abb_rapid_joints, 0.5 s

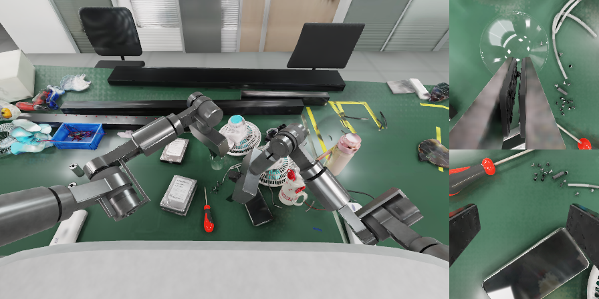R joints 141 -89 -130 -77 45 97 -28, 448 -34 111, 11 35 -93, 96 -27 1, 74. L joints -134 -110 139 -51 -20 83 -6, 615 41 111, 15 -14 -98, -70 -71 0, 3. Torso joints 303. Base. Head 0 52. Camera 59 2 821, 63 0 -77, 1 -100 1
T_ROB_R: MoveAbsJ [141.4,-88.8,-130.0,-77.3,44.9,96.8,-27.6], vmax, fine, tool0;
T_ROB_R: g_MoveTo 73.7;
T_ROB_L: MoveAbsJ [-133.9,-110.3,138.9,-51.0,-19.6,82.9,-6.0], vmax, fine, tool0;
T_ROB_L: g_MoveTo 3.2;
Set_torso [302.7];
Set_base [0.0,0.0,0.0];
Set_head [0.1,52.0];

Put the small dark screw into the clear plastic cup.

T_ROB_R: g_MoveTo 72.1;
T_ROB_L: MoveAbsJ [-135.2,-111.3,138.3,-45.9,-20.3,79.4,-3.9], vmax, fine, tool0;
T_ROB_L: g_MoveTo 0.0;
Set_head [0.0,52.0];
